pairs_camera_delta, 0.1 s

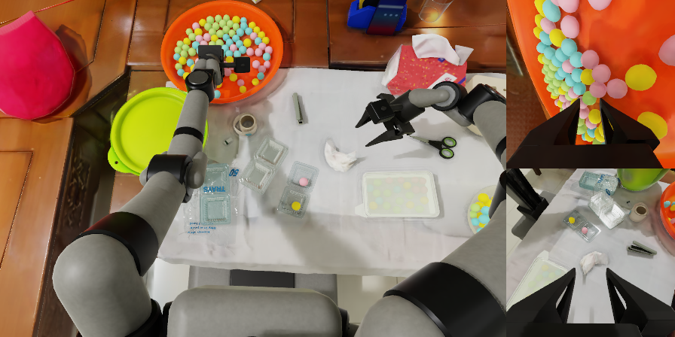R 267 -81 807, -59 46 66, -38 -88 28, 49. L -113 -322 1020, 5 -39 92, 0 92 39, 32. Camera 907, -4 -28 -96

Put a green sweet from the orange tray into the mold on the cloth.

R: position x=+0 y=+0 z=+0 grip=+1 | L: position x=+4 y=-1 z=-1 rotation rx=-0.5 ry=+0.2 rz=+0.0 grip=+1
